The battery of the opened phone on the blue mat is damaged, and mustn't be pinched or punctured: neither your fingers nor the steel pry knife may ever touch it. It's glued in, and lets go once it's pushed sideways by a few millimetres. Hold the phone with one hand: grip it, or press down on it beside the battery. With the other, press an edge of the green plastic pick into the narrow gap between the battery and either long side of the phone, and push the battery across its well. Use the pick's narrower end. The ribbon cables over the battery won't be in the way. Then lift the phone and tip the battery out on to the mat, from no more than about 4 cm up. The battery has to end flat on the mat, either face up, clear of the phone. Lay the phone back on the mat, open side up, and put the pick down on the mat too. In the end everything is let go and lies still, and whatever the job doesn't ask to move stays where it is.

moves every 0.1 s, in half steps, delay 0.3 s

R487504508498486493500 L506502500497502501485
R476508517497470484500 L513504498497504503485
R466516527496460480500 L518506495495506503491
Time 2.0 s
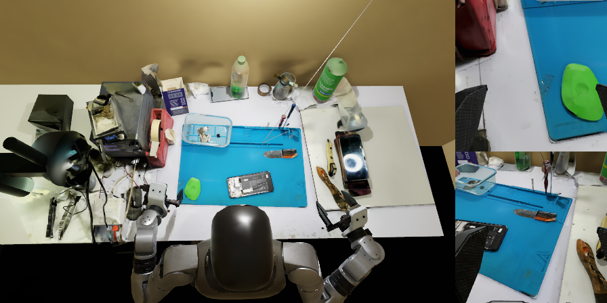C569 R576709297459526588591506541083e566711228 L454734309518561577598496481079e447714232

R462526528497458478500 L520506496494508504500
R459536529495458477500e538482520 L521506494494508504500
R459542529495458477500e539478523 L521506494494508504500
R457546530494458479500 L521508492492506504500e487490502
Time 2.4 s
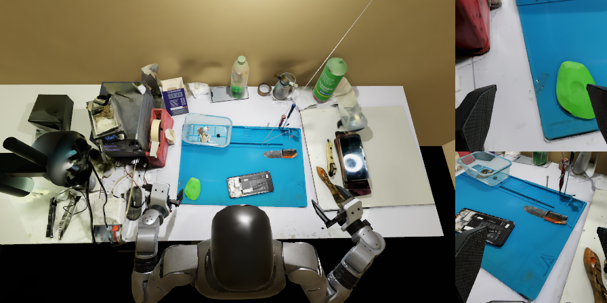C569 R571710301446532578582498558083e570710231 L456734308519563575598496479067e447714233

R458550533496460480500 L523510493492506504500e484490503
R458554533497458478500 L528512492493508502500
R459558531495458477500 L528512492496508501500
R461562529495458477500e526484557 L525512493495508503500
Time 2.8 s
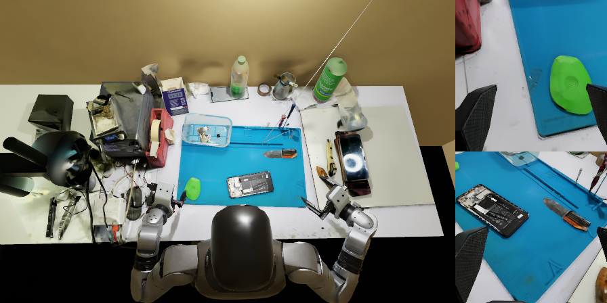C569 R563719307432543559561489579083e577708239 L460736307520567572597498475067e446714234

R462562526495458477500e523482560 L523512495495508503500
R463562524495458477500 L520516496494508504500
R463558524496458480500 L520518496494508504500e485490508
R479540512497472484500 L511512497496504505500e484488505
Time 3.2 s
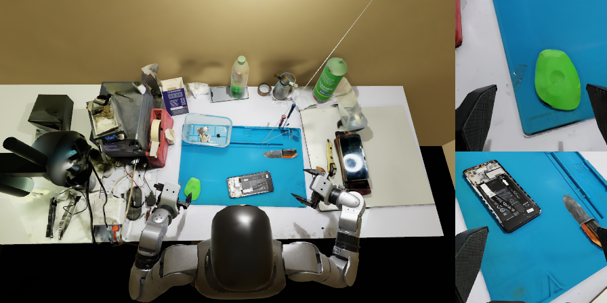C569 R555729313425554538536485592083e579707249 L464738306523569569596498471067e445713235

R484536510497474484500 L515512499496504501500
R484532512497472484500e504484545 L515512499496504499500
R485528514499474485500e506480546 L511512499496504501500
R487528506498476487500 L508512501496504501500
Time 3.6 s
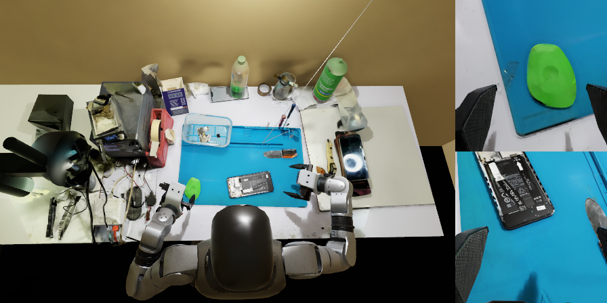C569 R551736315425561524519485597083e580706258 L466740306522571567595500468067e443712236

R485520508499478489500 L506512502497504503500
R488514511501478490500 L504514501497504503500e487490508
R491514508501482490500 L501510503e485488508
R496508505500488494500e501484521 L503504503
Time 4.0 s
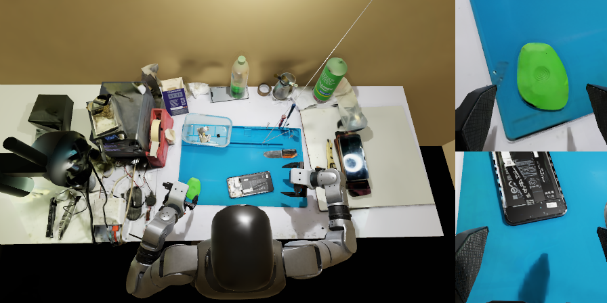C569 R548742317428568510500485599083e579705265 L468743306524573564594499466067e443712237

R496504505500488494500e505480523 L506506502498502499500
R494500506502486494500 L503506503
R489502509502482494500 L503508503497504501500
R493502508502482492500 L503510503
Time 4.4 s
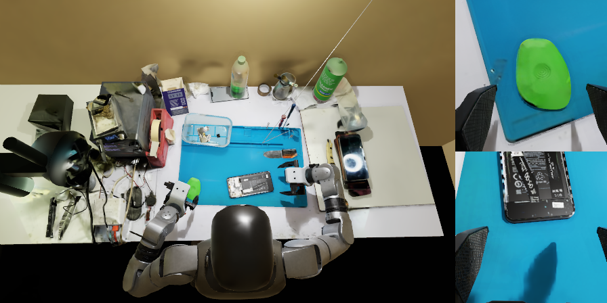C569 R547745316431572502490488599083e578704270 L469744307524574563594500465067e442711238

R496504507501484492500 L501508504
R498500506502490494500 L501504504
R499496508e503486509
R499492508e506486506
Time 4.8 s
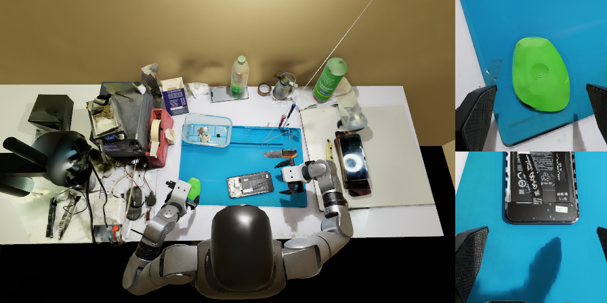C569 R546746317434575496481489598083e578702273 L469746307525575562593500463067e441711239

R497488510
R496488511
R498488512
R499490510
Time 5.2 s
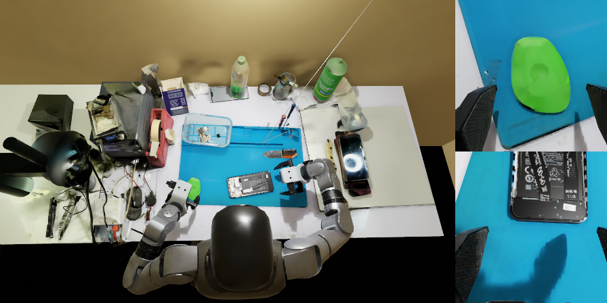C569 R546747316435576493478490597083e578701274 L469746307525575562593500463067e441712239

R499492508
R500494506
hold
hold
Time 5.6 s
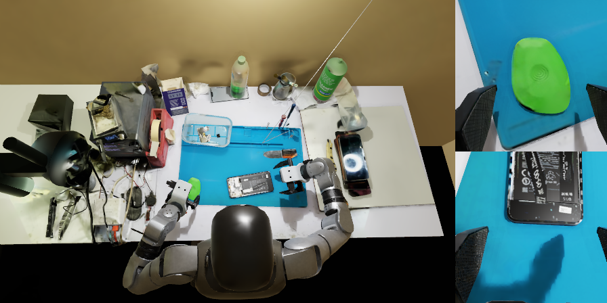C569 R545746317435576494478488597083e578701275 L469746307525575562593500463067e441712240

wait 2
R487516496499502502500 L503512505497498501500
R477530493 L505520510
R474538490499500502500 L507524511498496499500
R476538488 L506524508
